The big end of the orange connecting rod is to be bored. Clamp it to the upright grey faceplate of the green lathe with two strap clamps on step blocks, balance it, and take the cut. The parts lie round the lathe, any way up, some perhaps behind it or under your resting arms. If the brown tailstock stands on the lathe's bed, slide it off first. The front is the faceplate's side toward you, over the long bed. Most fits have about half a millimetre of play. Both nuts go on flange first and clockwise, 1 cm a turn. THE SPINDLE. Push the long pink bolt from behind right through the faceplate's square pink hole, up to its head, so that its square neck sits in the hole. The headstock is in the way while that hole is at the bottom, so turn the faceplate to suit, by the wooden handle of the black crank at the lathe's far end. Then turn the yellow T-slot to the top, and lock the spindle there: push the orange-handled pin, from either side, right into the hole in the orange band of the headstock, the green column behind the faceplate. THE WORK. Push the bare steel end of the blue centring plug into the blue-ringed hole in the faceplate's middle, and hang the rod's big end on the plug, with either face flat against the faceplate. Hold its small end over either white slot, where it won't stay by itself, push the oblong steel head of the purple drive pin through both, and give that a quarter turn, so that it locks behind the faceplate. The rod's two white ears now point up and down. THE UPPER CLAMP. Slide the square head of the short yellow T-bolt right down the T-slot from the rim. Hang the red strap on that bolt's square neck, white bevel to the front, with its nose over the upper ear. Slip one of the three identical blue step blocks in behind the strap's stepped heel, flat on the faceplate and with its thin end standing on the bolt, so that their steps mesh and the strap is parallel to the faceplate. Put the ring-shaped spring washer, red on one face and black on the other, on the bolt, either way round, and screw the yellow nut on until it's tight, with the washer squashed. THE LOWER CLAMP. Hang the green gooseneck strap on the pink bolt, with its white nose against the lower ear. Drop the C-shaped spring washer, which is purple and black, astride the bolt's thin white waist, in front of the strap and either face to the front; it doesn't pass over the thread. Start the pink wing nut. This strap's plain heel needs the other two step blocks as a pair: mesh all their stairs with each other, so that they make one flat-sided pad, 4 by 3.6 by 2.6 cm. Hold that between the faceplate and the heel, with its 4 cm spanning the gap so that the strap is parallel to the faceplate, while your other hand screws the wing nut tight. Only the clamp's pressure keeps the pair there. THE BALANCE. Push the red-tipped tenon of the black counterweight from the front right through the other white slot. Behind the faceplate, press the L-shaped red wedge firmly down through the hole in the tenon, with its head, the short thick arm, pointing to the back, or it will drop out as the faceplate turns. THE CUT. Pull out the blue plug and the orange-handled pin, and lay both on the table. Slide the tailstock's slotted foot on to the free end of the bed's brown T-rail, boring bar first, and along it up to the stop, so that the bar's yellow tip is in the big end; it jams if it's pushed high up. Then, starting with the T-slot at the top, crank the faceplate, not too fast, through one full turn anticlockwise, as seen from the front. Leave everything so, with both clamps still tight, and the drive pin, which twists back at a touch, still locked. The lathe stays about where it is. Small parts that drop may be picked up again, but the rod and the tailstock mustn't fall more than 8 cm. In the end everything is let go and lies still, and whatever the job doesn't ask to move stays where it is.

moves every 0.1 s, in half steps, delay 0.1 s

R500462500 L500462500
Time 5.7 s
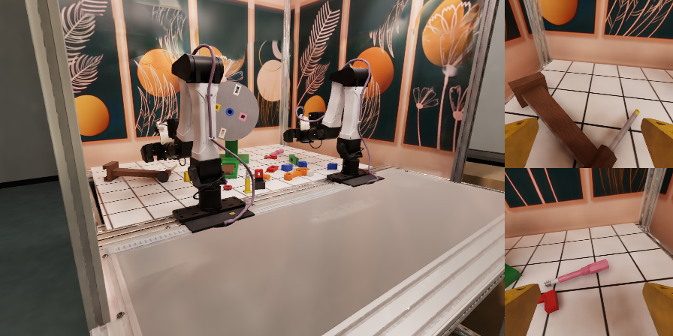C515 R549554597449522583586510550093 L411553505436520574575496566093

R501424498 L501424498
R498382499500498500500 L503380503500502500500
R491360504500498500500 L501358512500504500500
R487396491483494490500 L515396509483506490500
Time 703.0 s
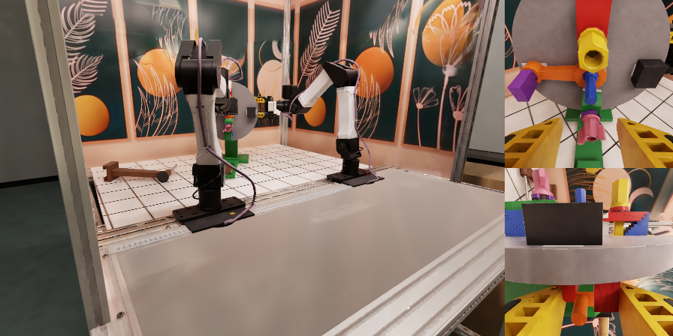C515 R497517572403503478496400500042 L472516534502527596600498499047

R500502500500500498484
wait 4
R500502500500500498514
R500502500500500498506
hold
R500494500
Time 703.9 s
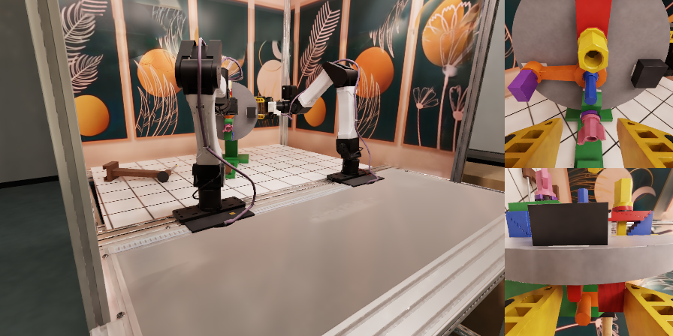C515 R497518572403505478495400501050 L472516534502527596600498499047

R500494500
R500494500
R500494500
R500494500502500501475
R500494500502500501475
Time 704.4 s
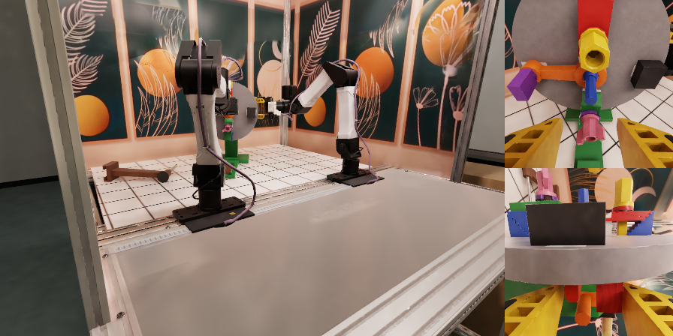C515 R497517572403504478496400500042 L472516534502527596600498499047

R500498500500500500482
R500498500500500500482
R500498500500500500482
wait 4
R500500500500500500514
R500500500500500500514
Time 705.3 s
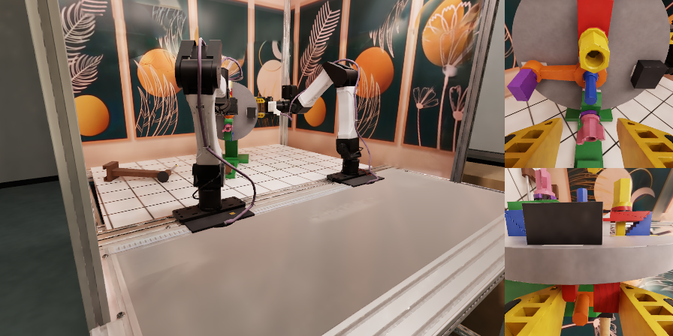C515 R497517572403504478496400500043 L472516534502527596600498499047

R500498500500500500512
R500494500
R500492500
R500492500
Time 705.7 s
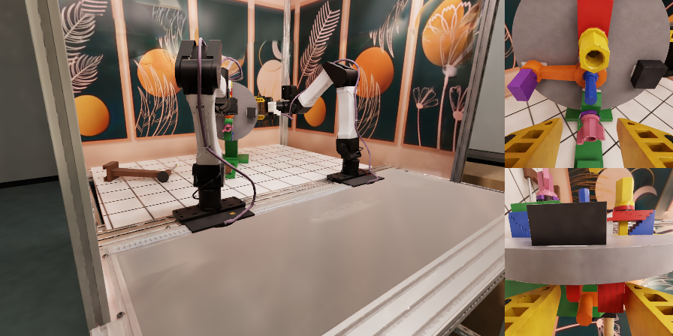C515 R497518572403505478494400502055 L472516534502527596600498499047

R529492507
R555492515
R569490526491500498500
R573488527480500493500
R550490518464498487494
R528492513452496481494
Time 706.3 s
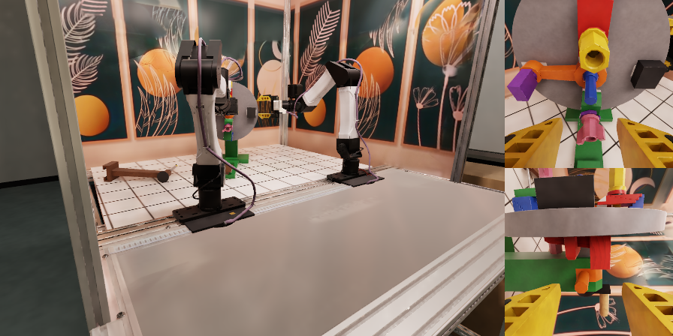C515 R505516578402505482494400505054 L472516534502527596600498499047

R512488515446496481493
R507486519441500480500
R505494519439502479495
R501504520434502476500
